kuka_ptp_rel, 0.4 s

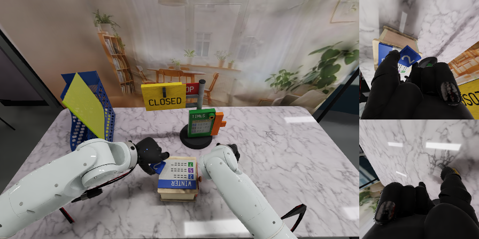R joints -83 -75 60 -102 -114 18 74, 416 -226 71, -2 -2 -100, -83 56 1, 60, tips 0 -100 206, 8 -177 204, -3 -121 122, 12 -123 89, 27 -118 103. L joints 68 -38 -44 -123 53 -8 -41, 370 80 158, -13 -22 -97, 91 -42 -3, 47, tips -25 105 221, -25 162 203, -22 118 121, -8 119 114, 8 117 107. Camera 90 -12 704, 68 0 -73, 0 -100 0

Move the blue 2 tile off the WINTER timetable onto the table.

R: PTP_REL {A1 2.95, A2 -7.90, A3 -1.48, A4 8.29, A5 -7.17, A6 -0.28, A7 2.29}
R: GRIP(58.5)
L: PTP_REL {A1 4.99, A2 7.53, A3 -3.31, A4 1.06, A5 -1.45, A6 -0.58, A7 8.35}
L: GRIP(0.0)
